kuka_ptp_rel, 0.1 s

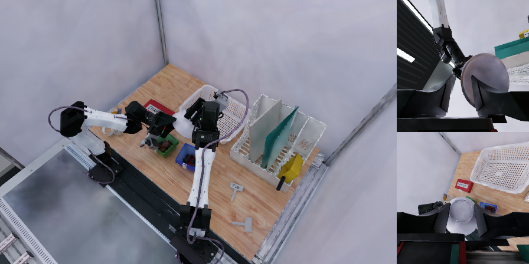R joints 30 85 101 -41 -17 34, 325 -38 390, 60 69 -41, 38 -69 -61, 61. L joints -35 76 41 61 52 101, 245 -3 384, 0 -96 26, 51 -23 -83, 44. Camera -169 -454 1235, 43 35 -84, 63 -78 0

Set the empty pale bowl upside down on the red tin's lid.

R: PTP_REL {A1 -0.09, A2 -0.23, A3 -0.49, A4 0.53, A5 -0.09, A6 -0.09}
R: GRIP(19.9)
L: PTP_REL {A1 0.00, A2 -0.01, A3 0.11, A4 -0.26, A5 0.03, A6 0.20}
L: GRIP(46.1)
